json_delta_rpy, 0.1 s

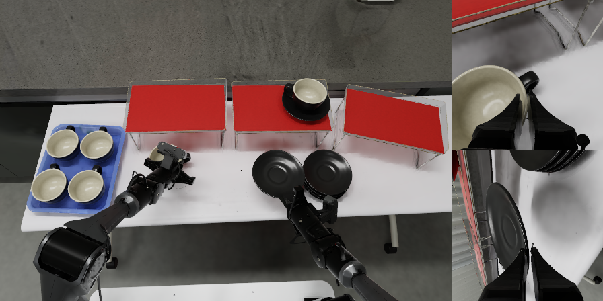R 296 -216 114, 80 21 -56, -55 -13 -83, 5. L 427 104 84, 68 -28 -68, -42 -91 -5, 6. Camera 1 0 936, 48 -5 -88, -4 -100 3

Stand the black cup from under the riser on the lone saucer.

{"right": {"position": {"x": 0.6, "y": 15.7, "z": -0.2}, "rotation": {"roll": -0.2, "pitch": 0.0, "yaw": 2.8}, "grip": 0.00}, "left": {"grip": 0.00}}
